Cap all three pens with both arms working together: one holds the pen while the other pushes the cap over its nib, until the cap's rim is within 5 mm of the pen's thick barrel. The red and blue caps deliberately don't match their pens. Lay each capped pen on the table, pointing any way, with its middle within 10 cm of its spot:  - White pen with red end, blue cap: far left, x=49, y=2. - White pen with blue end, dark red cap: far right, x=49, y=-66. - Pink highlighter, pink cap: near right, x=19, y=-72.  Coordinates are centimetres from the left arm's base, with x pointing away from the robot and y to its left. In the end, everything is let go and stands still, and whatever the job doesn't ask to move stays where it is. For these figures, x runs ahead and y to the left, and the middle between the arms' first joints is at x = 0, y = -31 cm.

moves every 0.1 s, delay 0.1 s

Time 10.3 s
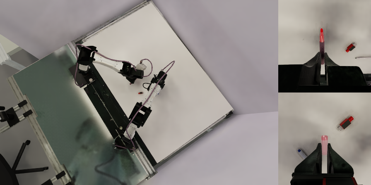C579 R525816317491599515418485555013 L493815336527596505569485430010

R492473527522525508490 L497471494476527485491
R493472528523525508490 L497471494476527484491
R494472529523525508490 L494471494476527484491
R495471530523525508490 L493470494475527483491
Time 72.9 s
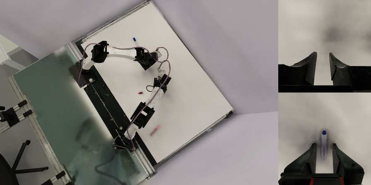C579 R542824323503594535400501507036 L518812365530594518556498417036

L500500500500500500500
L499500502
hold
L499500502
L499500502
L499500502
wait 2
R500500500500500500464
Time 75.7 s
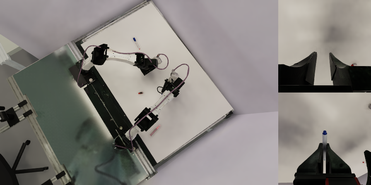C579 R550808319489589543407475528008 L517813353530594515548499412036

R505486495506510519493 L493489456500511498500
R505486494507510519493 L493490456500511498500
R504485494507510518493 L493491458500510498500
R505485494508510519493 L493493456500510498500
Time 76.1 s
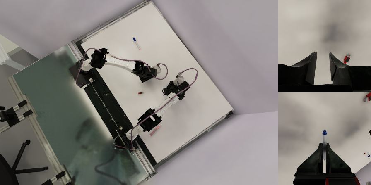C579 R554806316482586548415462535008 L515813339530595512537500407036

R504484495508510519493 L493494458500510498500
R505484497508510518493 L494496460500509498500
R501485498506507515493 L497496471500506498500
R498486501505504511493 L499498477500505498500
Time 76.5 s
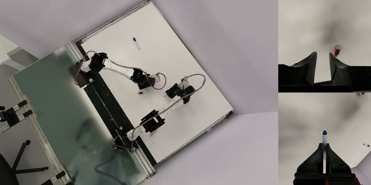C579 R557805314476581554424450542008 L512813326531595508526500403036

R495487503504502508493 L501501482500504498500
R495488503504501506493 L501502482500504498500
R496489503504501506493 L502504482500504498500
R496489503504501505493 L502505483500504498500
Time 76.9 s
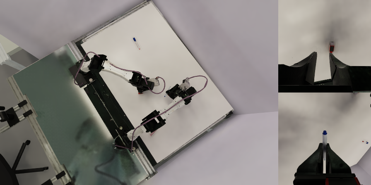C579 R557805313474579555427447543008 L511813321532595507521500402036

R497490502503501504493 L504506485500503498500
R499494501502501503493 L504507487501502498500
R500497499 L504508488501502498500
L504509487501503499500
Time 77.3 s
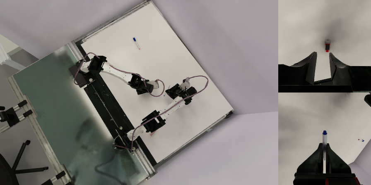C579 R556802314471577557429443542008 L510813318532594506518500402036

L505508489
L505507492
L507504494
L507502494
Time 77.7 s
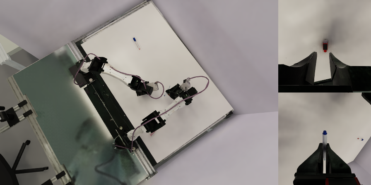C579 R556802314471576558430442542008 L509815316531595506517501401036

L507501495
L507501495
L507501495
L506500496
L505499497
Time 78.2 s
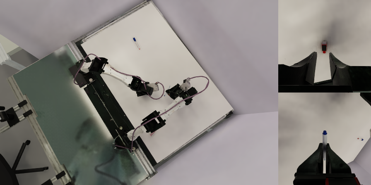C579 R556802314471576558430442542008 L510816315532594506516501401036

L503498499
hold
hold
hold
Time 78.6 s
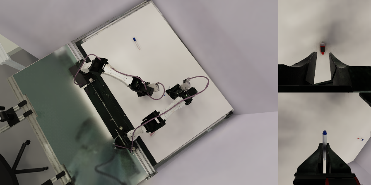C579 R556802314471576558430442542008 L511815314534594506516500401036

L498501501
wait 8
L499510501
L499517501
L499522501499500500500
L499518501
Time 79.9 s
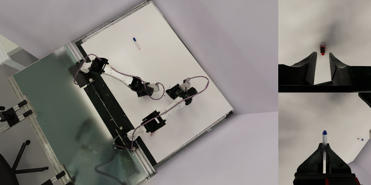C579 R556802314471576558430442542008 L511817314534594506516500401036

L499517501
L500514501
L499515501
L498513502
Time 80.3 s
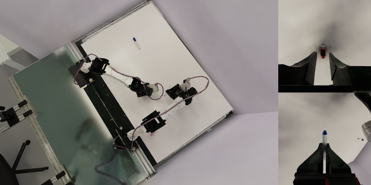C579 R556802314471576558430442542008 L510821315534594505516500401036

L499513501
L499513501
L499514501
L499513501
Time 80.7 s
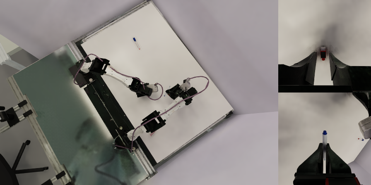C579 R556802314471576558430442542008 L510823315535594505516500401036

L498511501
L499509501
L499509501
L499508501
L499509501
L499508501
L499508501
L498508501
L498508500
L497508500
L497508500
L498508500
L498508500
L497508500500500501464
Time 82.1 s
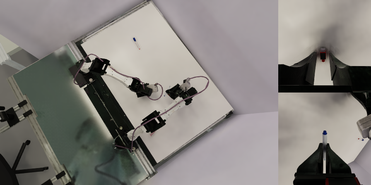C579 R556802314471576558430442542008 L511824315535593505516499401036

L497508499500500501464
L496508500500499502476
L494505500500499503488
L494505500500499503488
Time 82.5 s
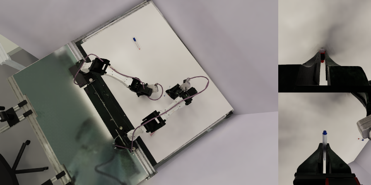C579 R556802314471576558430442542008 L511824314536593505515499401013

L494505501500499503488
L494496501
L494487501
L494473501
L495460501
L497450502496493497490
L501444503492487490490
L499444509488482486490
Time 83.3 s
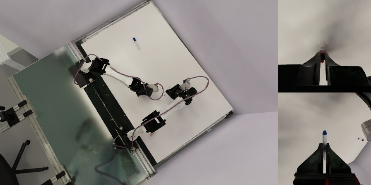C579 R556802314471576558430442542008 L510821315534594506516500401013

L500439514485479482490
L507438519483476478490
L511442523482475477490
L512448524482475477490
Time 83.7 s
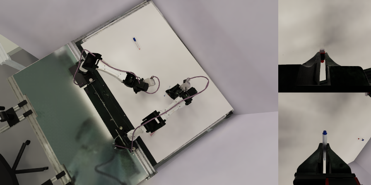C579 R556802314471576558430442542008 L507812319542591503531489406013

L511453525483476477490
L511456526483476477490
L512455527482476476490
L513455529482476475490
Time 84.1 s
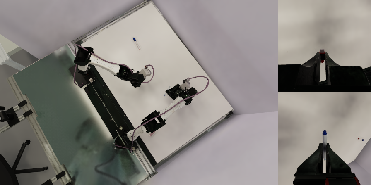C579 R556802314471576558430442542008 L506807328554584503548473416013

L513456530482476474490
R486499507500496500493 L513458527484478476490
R473499514500492500493 L513460524485480477490
R463499519500489500493 L514461522487482478490
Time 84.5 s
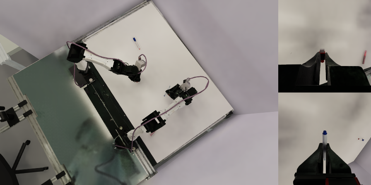C579 R555803314471577557430442542008 L506803337565576506558455432013

R457495524501487498493 L512464523487482479490
R458491524503487497493 L511465525488482480490
R462488522503488496493 L511465526488482480490
R464484521504488496493 L510465527489482479490
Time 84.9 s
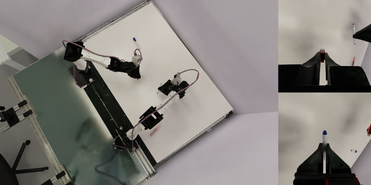C579 R541806321460577550427440534008 L506802343572569509561443446013

R465480522505488495493 L510466527489482479490
R464480522506488495493 L509467527489482479490
R462480522506488495493 L510467527489482479490
R462480522506488495493 L510468528489482479490
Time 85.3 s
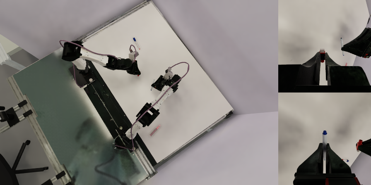C579 R529807327454577545423441525008 L506802350577562514562433460013

R463480522505488496493 L509469527489482479490
R465481522505489496493 L509471527490483479490
R470480521505490496493 L509471524491484480490
R476480520505492497493 L510471521492485481490
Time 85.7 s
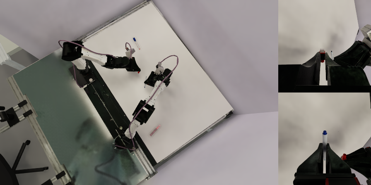C579 R515806333450577539420441514008 L506803356580556521560424474013

R482482517505494497493 L510471519493487482490
R485486513503495498493 L509474517494489484490
R490490508502497499493 L508477514495491487490
R496491506 L507482513495491488490
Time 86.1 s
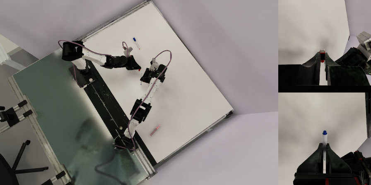C579 R509804337448577538419442506008 L507802360583549525554417484013

R500492504 L507486511495490489490
R501492503 L505490512495490489490
R501492503 L505491512495489489490
R501492503 L506488511495490488490
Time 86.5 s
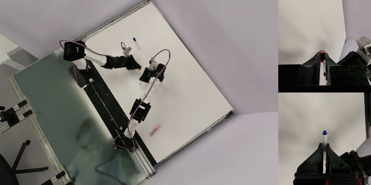C579 R508804338448577538418442505008 L507803361584547529551415490013

R502493503 L506487510495490487490
R501494502 L507484508495492488490
R500497501 L507482507496493490490
L507479506497495491490
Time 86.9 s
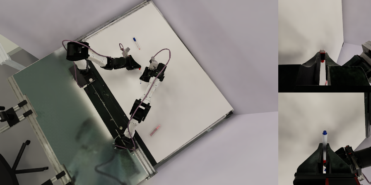C579 R508802339449576539418443504008 L507806363584544532548412496013

L507479504498496492490
L506480504499497493490
L505481503499497493490
L505483503499497494490
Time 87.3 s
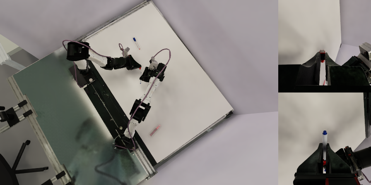C579 R508802339448577539418443504008 L507805364584542534546411498013

L504484502499498495490
L504486502500499496490
L503488501500500497490
L503492500
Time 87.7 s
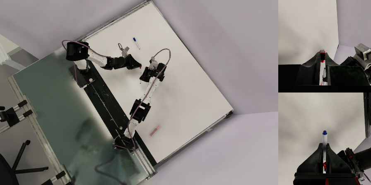C579 R508801339448577539418443504008 L508802365585540535543410499013

L503496499
L502498499
L502499499
hold
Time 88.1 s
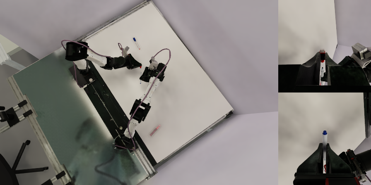C579 R508801339448577539418443504008 L508801365585539535541409499013

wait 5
L500502499
hold
hold
hold
L500502499
L500503498
L501503498
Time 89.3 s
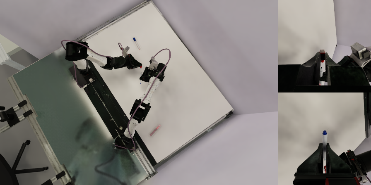C579 R508802339448577538418443504008 L509800364586538535541409499013

L501504498
L501505499
L501506498
L500506499
L500505499
L500504499
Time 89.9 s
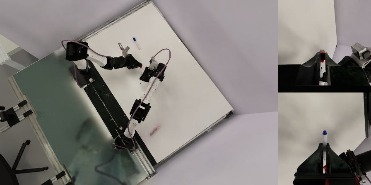C579 R508802339448577538418443504008 L509801364585538535541409499013

L500504499
L500503499
hold
hold
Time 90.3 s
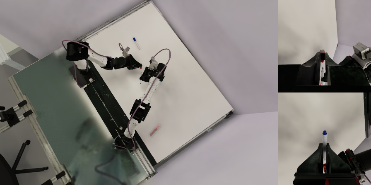C579 R508802339448577538418443504008 L509802364585539535542409499013

hold
hold
hold
hold
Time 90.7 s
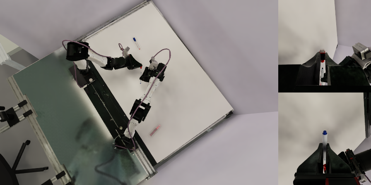C579 R508802339448577538418443504008 L509802364585539535542409499013

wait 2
L500502496
L501502493500501500490
L501502490500502500490
L501501490500503500490
L501499490
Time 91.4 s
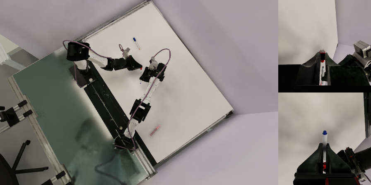C579 R508802339448577538418443504008 L509802362586539534542409498013

L500499489500503500490
L500500486500504500490
L500501483500506501490
L500501482500506501490
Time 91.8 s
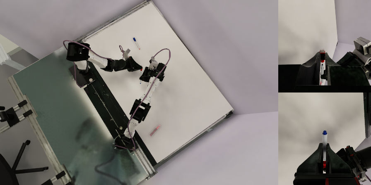C579 R508802339448577538418443504008 L509802359587538533541409498013

L499501485500505501490
L499501487500505501490
L499501487500505501490
L499501485499506501490
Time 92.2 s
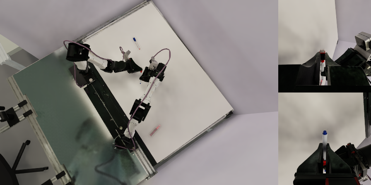C579 R508802339448577538418443505008 L509802356587538531541409496013

L499501484499506501490
L499501485500506501490
L499501486500506501490
L499501488500506501490
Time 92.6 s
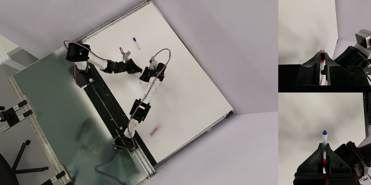C579 R508801339448577538418442505008 L509802354588538530541409496013

L499501489500505501490
L499502489500505501490
L499501489500505501490
L499501490500505501490
L500501491500505501490
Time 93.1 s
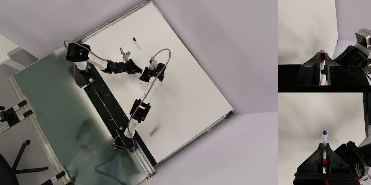C579 R508802338448577538418442505008 L509802354588538530541409496013

L500501491500505501490
L500501492500505501490
L500501492500504501490
L500501493500504501490
R501500502 L500501493500504501490
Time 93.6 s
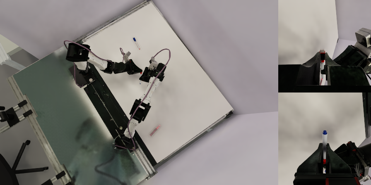C579 R508802338448577537418442505008 L509802353588538529541409496013

R501500503 L500501494500503501490
R501500503 L500501495499503500490
R501500503 L499501495
R501500503 L499501495
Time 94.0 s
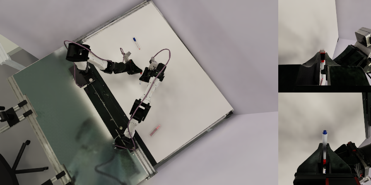C579 R508802338448577537418442506008 L509802353588538529541409495013

R501500503 L499501496
R501500503 L499501496
R501500503 L499501496
R501500503 L499501496
R501499504 L499501496
R501499504 L499501497
R501499504 L499501497
R501499504 L499501497
R501499504 L499501497
R501499504 L499501497
R501499504 L499501497
R501499504 L499501497
R501499504 L499501497
R501499504 L499501497
R503494513506499498493 L499501482497507500490
R504490521511499497493 L498501466495514500490
R505490521511499497493 L498501466495514500490
R507485529516499496493 L496500454493518500490
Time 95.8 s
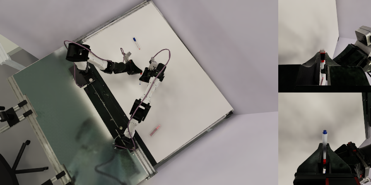C579 R507802337448577536418442506008 L509802352588538527541409494013

R508480538520498495493 L494500439491524501490
R508480538521498495493 L494499439491524501490
R508480539521498495493 L494499441491524501490
R509479541522498495493 L495499444491523500490
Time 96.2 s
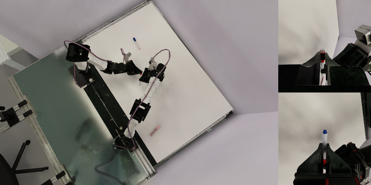C579 R507802336448578535418442506008 L509802351589538526541409493013

R508483536519499496493 L497500460492517500490
R507487529515500497493 L498500476494511500490
R506489526513500497493 L499500484495508500490
R505493518508501498493 L500500498497502500490
R503498509504501500493 L500500513499496500490
R503498509504501500493 L500500513499496500490
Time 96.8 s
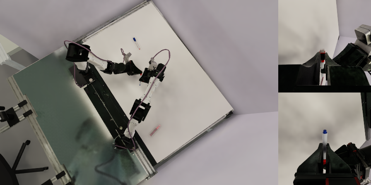C579 R507802336448578534418443506008 L509802351589538526541409493013

R503498509504501500493 L500500512499496500524
R503498509504501500493 L500500512499496500524
R502497509504501500493 L500500512499496500522
R496497497498501503493 L500499526502488499500
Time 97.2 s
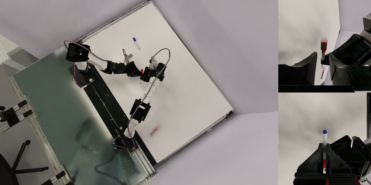C579 R509802340450577540417445502008 L509802346590540516541409493035

R494497494496501503493 L501498530503486499500
R494497494495501503493 L501498531503486498500
R495497494496501503493 L501497530503486498500
R496497493496502503493 L496495526503486498500
R495499492495502503493 L490493522503487498500
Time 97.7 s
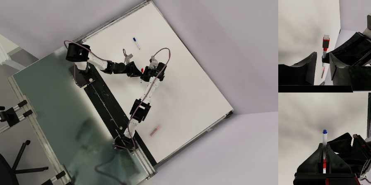C579 R509802341450576541416445501008 L509803346590540516542409493036

R508500483494502500493 L482490518502488498500
R521501475494503497493 L475488516502488499500
R533502468494503493493 L472489515503487500500
R532502471495503493493 L478495514503487501500
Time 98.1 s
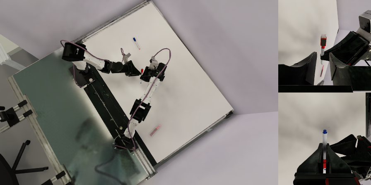C579 R510802339449576540417444503008 L505799347591538516539408493036

R537503467495502490493 L478496523503488502500
R537503464495501488493 L478495533503487503500
R540503460495500487493 L475490540503487503500
R533500465496500488493 L481491536503488503500
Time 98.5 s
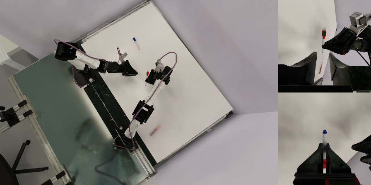C579 R520804334454579541415447507008 L500793347592536516538408494036

R536498465496500487493 L479496536503489504500
R536499464496500487493 L476504536504491507500
R539500461495500486493 L472503540504491507500
R532500464495500488493 L477503535504491506500
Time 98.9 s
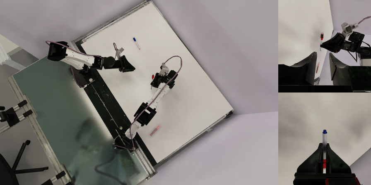C579 R530805328461582541412454509008 L495787353592535518536407496036

R535501463495500487493 L484509525504492506500
R535501463495500487493 L491518516504493507500
R540501460495500486493 L493521515504493508500
R534500466495500488493 L494517517504491506500
